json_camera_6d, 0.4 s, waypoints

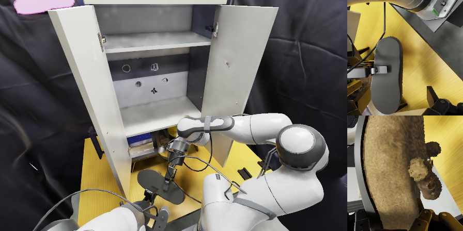R -33 341 728, -34 88 -32, 13 39 91, 65. L -80 335 573, 21 31 93, -35 91 -23, 88. Camera 940, 0 -80 -60
{"right": {"position": [-0.033, 0.341, 0.728], "rotation": [-0.930, -0.269, 0.249, 0.133, 0.386, 0.913], "gripper": 0.065}, "left": {"position": [-0.080, 0.335, 0.573], "rotation": [0.915, 0.275, -0.296, -0.347, 0.910, -0.226], "gripper": 0.088}}

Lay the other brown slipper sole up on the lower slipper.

{"right": {"position": [-0.064, 0.338, 0.704], "rotation": [-0.812, -0.190, 0.552, 0.375, 0.555, 0.742], "gripper": 0.025}, "left": {"position": [-0.067, 0.321, 0.595], "rotation": [0.838, 0.445, -0.315, -0.509, 0.846, -0.158], "gripper": 0.088}}
